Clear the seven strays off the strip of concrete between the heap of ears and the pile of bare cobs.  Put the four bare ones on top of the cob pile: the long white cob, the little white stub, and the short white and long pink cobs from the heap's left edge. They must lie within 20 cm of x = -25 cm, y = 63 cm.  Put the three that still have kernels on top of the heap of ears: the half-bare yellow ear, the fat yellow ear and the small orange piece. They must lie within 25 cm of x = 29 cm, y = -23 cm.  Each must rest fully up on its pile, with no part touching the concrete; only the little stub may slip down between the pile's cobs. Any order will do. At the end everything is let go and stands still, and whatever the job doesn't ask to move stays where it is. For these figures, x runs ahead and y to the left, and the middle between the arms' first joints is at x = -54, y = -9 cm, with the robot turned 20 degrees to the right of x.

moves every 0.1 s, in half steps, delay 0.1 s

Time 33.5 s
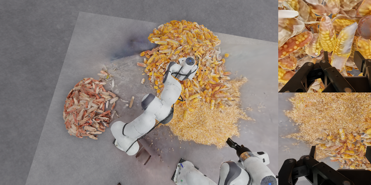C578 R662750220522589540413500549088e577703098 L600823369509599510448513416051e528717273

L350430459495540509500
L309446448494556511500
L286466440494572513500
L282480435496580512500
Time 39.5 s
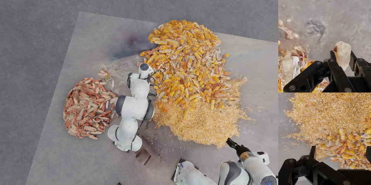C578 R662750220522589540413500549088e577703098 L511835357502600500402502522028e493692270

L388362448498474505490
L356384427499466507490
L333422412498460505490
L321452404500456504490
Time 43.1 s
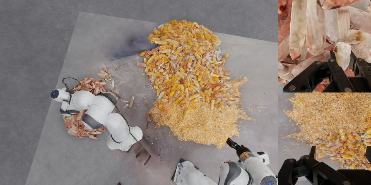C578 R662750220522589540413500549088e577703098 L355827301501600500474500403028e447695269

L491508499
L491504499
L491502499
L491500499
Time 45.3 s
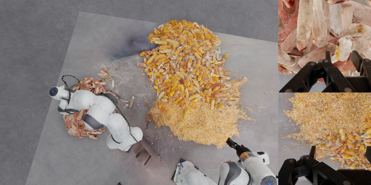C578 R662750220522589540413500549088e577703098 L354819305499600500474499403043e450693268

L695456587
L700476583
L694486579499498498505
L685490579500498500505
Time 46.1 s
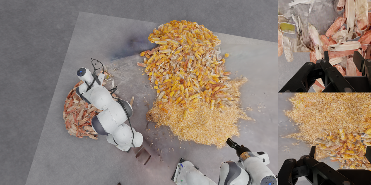C578 R662750220522589540413500549088e577703098 L406814338502600500476500403049e467684260

L668488585
L664486587500498504500
L660486591500498504506
L655490595498498505506
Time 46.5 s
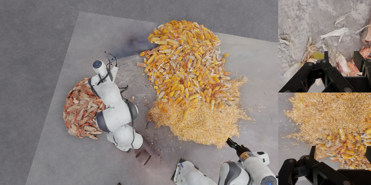C578 R662750220522589540413500549088e577703098 L433813353503600501476502403049e473685261

L652496598498498505508
L653502600495498504500
L656506603495496504500
L657506605494496502500
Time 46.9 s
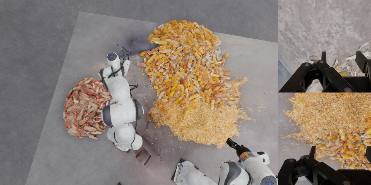C578 R662750220522589540413500549088e577703098 L458812368502600503475503403057e480687266

L658508609494496502500
L658508609494496502500
L656520609495494504500
L654530610497494503500
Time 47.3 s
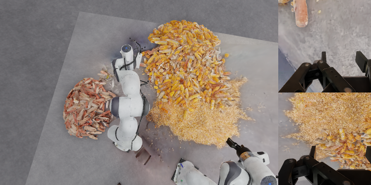C578 R662750220522589540413500549088e577703098 L483812383502600502476503403057e489695275

L630558597497496503505
L606580582497496503505
L563588554495496504505
L531584533495496504500
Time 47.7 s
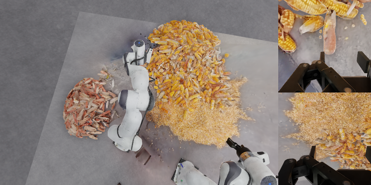C578 R662750220522589540413500549088e577703098 L503820396502600502476503403062e497706285

L507552517496496501500
L499520509
L497496508
L498486505
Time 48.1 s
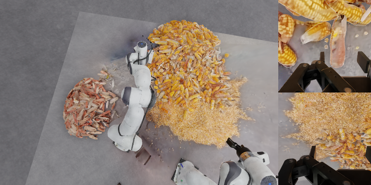C578 R662750220522589540413500549088e577703098 L506830399500600501476501403062e500715291

L501486502
L501490497
L503494492
L503496490
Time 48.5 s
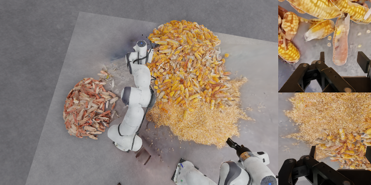C578 R662750220522589540413500549088e577703098 L505829400501600502477502403062e500715291

L501496491
L500496494
L498496494
L497498497
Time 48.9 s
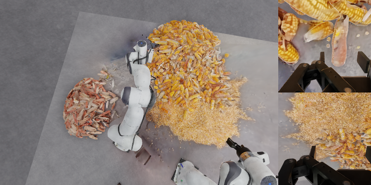C578 R662750220522589540413500549088e577703098 L506829400501600501478501403062e499715291

L497500497
L497500497
L499502496
L499502496
L499502496
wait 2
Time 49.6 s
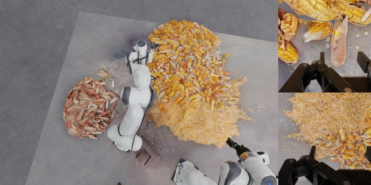C578 R662750220522589540413500549088e577703098 L506829399501600500478501403062e499714291

hold
hold
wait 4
L497522503501498502500
L496544506
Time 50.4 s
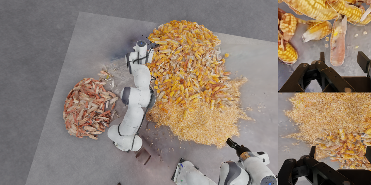C578 R662750220522589540413500549088e577703098 L506829399501600500478500403062e499714291

L496564506
L496578510501496502500
L497576510
L497566508
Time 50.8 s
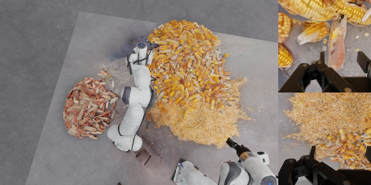C578 R662750220522589540413500549088e577703098 L505835398500600500478500402062e500716291

L497544510500496500481
L498526512501496497481
L501514513501496497482
L502510514
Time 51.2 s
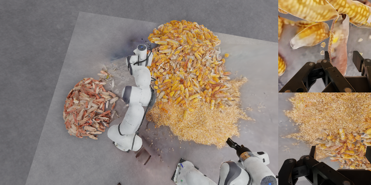C578 R662750220522589540413500549088e577703098 L505840397499600499478499402045e500719293

L502510514
L503510514
L503510514
L503510514
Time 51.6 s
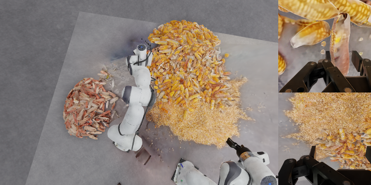C578 R662750220522589540413500549088e577703098 L504841397499600500479499402043e500719293

L504510511
L506508509
L504504505
L500500500
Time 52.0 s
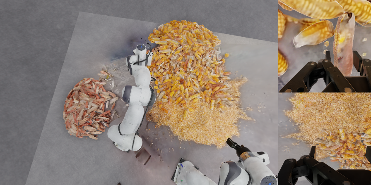C578 R662750220522589540413500549088e577703098 L504841398500600500480500402043e500720294

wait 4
L495500498
L489498500
L489498500
L491498499
L495498498
hold
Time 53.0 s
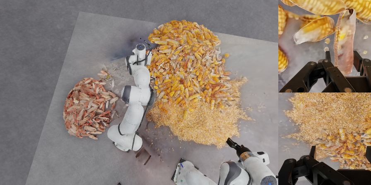C578 R662750220522589540413500549088e577703098 L503841399500600500481500402043e500720294

hold
hold
hold
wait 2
L501498497498502501460
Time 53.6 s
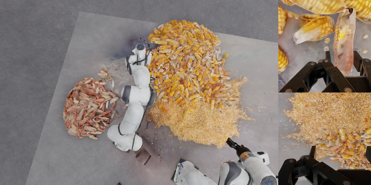C578 R662750220522589540413500549088e577703098 L503841399500600500480500402043e499720294

L501498497498502501460
L501496497498502501460
L501496497500502500467
L501480497500502500467
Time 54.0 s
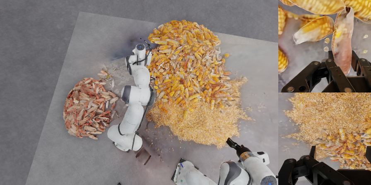C578 R662750220522589540413500549088e577703098 L503841399500600500480500402034e499720294

L501462497500500500467
L498428494
L494398490
L468368474498502501490
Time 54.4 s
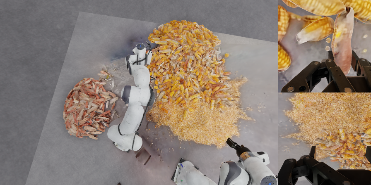C578 R662750220522589540413500549088e577703098 L504838399501600500479501402034e499718293

L446348457
L404362427498506505490
L370386397498506505490
L348426376496506506490
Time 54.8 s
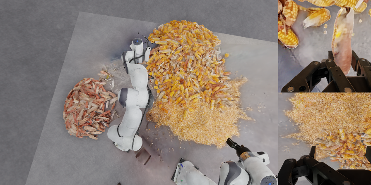C578 R662750220522589540413500549088e577703098 L497819398502600501478502402034e495708287

L341454362495508504490
L339476362497508503490
L340488366501510502490
L344492369501510504490
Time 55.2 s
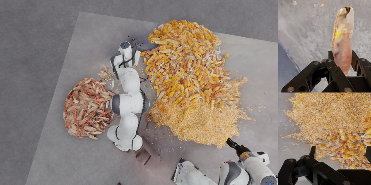C578 R662750220522589540413500549088e577703098 L473813383501600499475500403034e487696277

L344492371501512504490
L347488372501512504490
L350486375501512502490
L351486377503512501490
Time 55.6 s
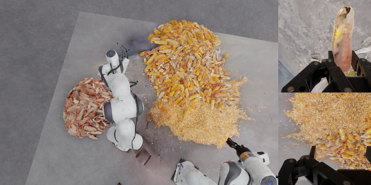C578 R662750220522589540413500549088e577703098 L448813367501600499471499404034e479689269

L352486379503512501490
L353486380503512503490
L355486382501510504490
L356486383501510504490
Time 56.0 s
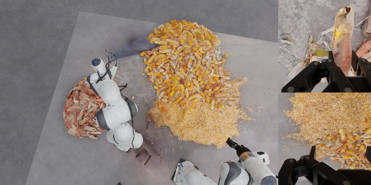C578 R662750220522589540413500549088e577703098 L424813351501600499466499406034e471685263

L357488385501510504490
L356490388503510503490
L356492388503510501490
L363498396501510502490
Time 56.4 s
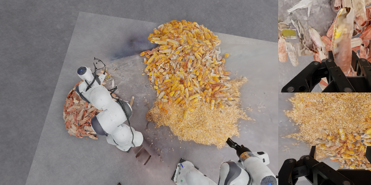C578 R662750220522589540413500549088e577703098 L400813335501600499462499407034e465684259

L373506405503508501490
L397522425
L414538442
L442550469
